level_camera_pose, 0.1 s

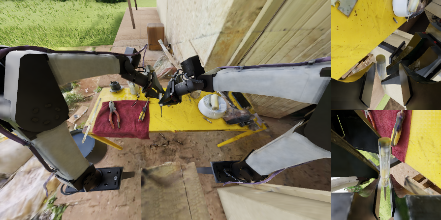R -8 366 284, -80 59 10, 60 80 2, 14. L -18 359 333, 82 57 4, 57 -82 2, 43. Camera 515, 2 84 55, 100 -2 0
R498592321420559510560580502014 L496590333582557504557418502043

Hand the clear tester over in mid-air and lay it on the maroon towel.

R497591321420559510560580502000 L495593333580559505559419503042
